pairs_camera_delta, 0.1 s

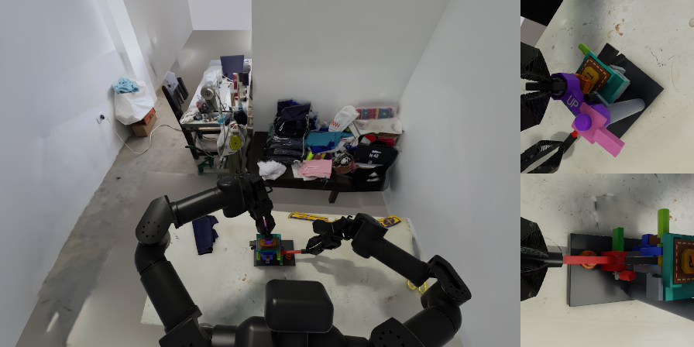R 215 335 1145, -52 54 66, -1 -78 63, 8. L 31 234 1023, 23 81 53, 76 -50 42, 10. Camera 1182, 1 -63 -77

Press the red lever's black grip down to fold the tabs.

R: position x=+2 y=+7 z=+6 rotation rx=-0.4 ry=+0.6 rz=+0.1 grip=-1 | L: position x=+0 y=+0 z=+0 rotation rx=+0.0 ry=-0.1 rz=+0.0 grip=-10
